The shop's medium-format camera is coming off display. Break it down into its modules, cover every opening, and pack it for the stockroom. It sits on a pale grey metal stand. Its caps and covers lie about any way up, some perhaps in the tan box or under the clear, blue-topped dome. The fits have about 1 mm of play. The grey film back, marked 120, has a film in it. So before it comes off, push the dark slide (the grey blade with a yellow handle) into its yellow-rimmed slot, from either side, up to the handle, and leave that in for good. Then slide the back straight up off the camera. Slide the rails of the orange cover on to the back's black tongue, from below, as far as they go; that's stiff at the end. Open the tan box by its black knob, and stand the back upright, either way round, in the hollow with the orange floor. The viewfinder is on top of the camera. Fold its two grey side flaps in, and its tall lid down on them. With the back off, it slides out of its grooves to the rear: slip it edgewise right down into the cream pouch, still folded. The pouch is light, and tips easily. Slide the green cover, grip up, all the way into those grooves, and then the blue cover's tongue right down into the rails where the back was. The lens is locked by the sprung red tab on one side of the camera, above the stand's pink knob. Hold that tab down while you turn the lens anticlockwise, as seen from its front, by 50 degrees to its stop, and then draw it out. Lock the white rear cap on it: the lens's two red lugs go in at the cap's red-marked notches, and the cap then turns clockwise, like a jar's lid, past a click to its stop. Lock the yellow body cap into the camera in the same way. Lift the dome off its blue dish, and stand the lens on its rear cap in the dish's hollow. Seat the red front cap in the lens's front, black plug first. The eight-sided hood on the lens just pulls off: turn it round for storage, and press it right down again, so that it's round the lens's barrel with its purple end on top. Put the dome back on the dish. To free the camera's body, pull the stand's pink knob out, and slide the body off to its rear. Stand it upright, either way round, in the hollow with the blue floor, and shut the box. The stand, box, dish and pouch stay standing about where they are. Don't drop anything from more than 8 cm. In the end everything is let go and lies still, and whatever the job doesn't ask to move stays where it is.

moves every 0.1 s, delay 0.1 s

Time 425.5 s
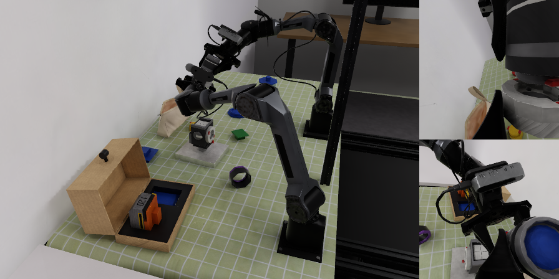C531 R495616547435537434425478562051 L500628546525505597589538475058

L502494501
L502494500
L502493500
L502494501
L502494501
L502494501
L502494500
L501494500
L501495500
L501496501
L501496501
L501496501
L501496500
L501496500
L500497500
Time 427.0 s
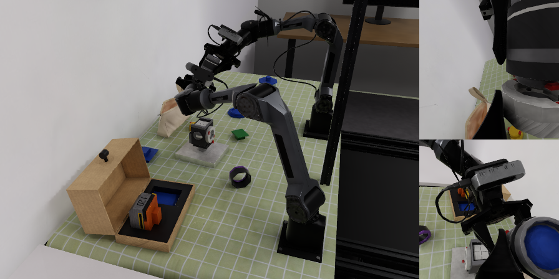C531 R495616547435537434425478562051 L500627546525504597589538475058

L500498500
L500498500
hold
L500498501
L500498501
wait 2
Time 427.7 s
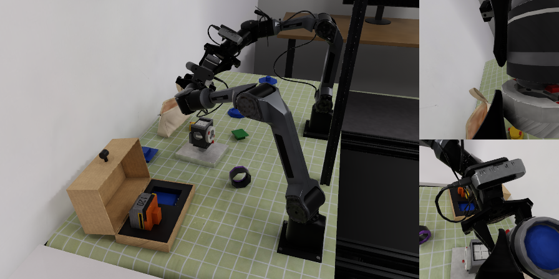C531 R495616547435537434425478562051 L500627546525504597589538475058

hold
L501498500499501500490
L502498501498502500490
L503497501
L503497501
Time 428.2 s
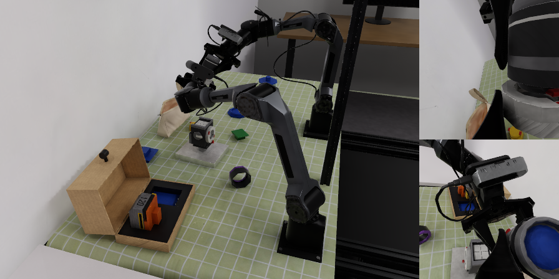C531 R495616547435537434425478562051 L500626546526506596589538474058

L503497501
L504495501
L504494501
L505493502
